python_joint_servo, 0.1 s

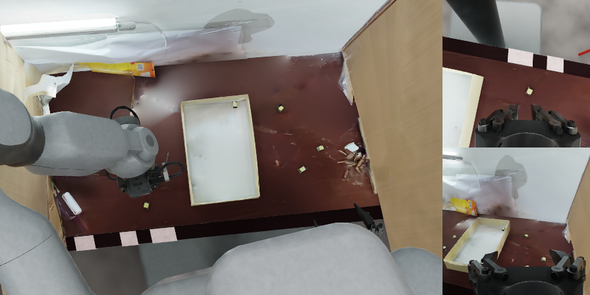R joints 9 -70 -146 140 6 29 10, 125 -219 222, 85 13 -51, 14 -99 -2, 89. L joints -49 -77 129 -113 -1 -7 28, 276 156 79, -19 4 -98, -5 100 5, 24. Camera 123 16 1340, 16 -4 -99, -23 -97 0
right.servo_j([0.166, -1.230, -2.557, 2.451, 0.104, 0.498, 0.170])
right.gripper.move(0.089)
left.servo_j([-0.853, -1.338, 2.253, -1.971, -0.011, -0.126, 0.493])
left.gripper.move(0.024)

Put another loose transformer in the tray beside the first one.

left.servo_j([-0.831, -1.309, 2.259, -1.952, 0.143, -0.241, 0.474])
